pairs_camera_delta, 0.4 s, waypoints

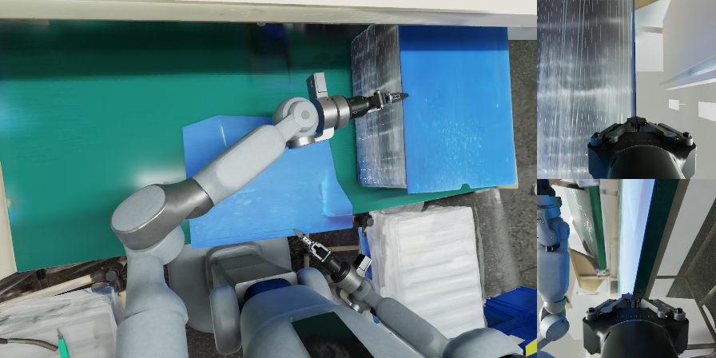R 82 154 876, -73 -68 -10, -19 7 98, 6. L 328 -201 714, 92 -27 28, 28 -2 -96, 2. Camera 824, 27 0 -96

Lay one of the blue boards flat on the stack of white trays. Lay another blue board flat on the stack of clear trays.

R: position x=+0 y=+0 z=+0 grip=-6 | L: position x=+1 y=+0 z=-3 rotation rx=-3.4 ry=-12.0 rz=-0.7 grip=+19
